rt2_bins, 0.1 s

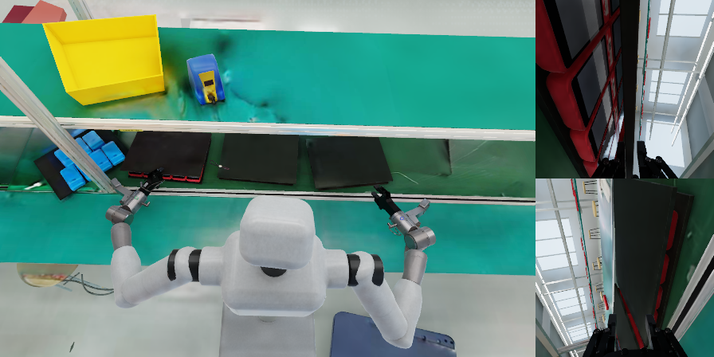R 385 -421 111, 87 39 -30, -31 -4 -95, 33. L 470 478 72, 90 -39 -18, 19 -1 98, 14. Camera -185 22 1263, 47 0 -88, 3 -100 1

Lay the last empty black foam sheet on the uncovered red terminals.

0 128 128 128 128 128 128 129 127 128 124 128 136 128 186
